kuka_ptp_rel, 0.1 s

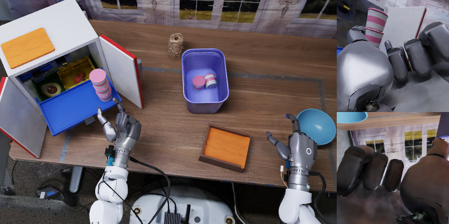R joints -93 -52 -7 -126 -19 -23 -42, 475 -276 167, 75 31 -58, -61 67 -43, 76, tips -67 -120 237, -65 -209 236, -22 -139 132, -6 -145 127, 10 -152 120. L joints 90 -1 -5 -124 -130 7 6, 469 313 228, 60 55 58, 74 -66 -15, 48, tips -57 140 223, -57 200 224, -24 151 121, -4 154 117, 18 153 117. Camera 25 59 1118, 44 5 -90, 11 -99 0

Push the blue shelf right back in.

R: GRIP(77.3)
L: PTP_REL {A1 1.82, A2 0.08, A3 -0.98, A4 -2.64, A5 -1.54, A6 -2.16, A7 4.23}
L: GRIP(33.7)
L: SET_thumb({thumb_x 1.0, thumb_y 2.1, thumb_z -0.3})
L: SET_index({index_x 1.1, index_y -2.7, index_z -0.3})
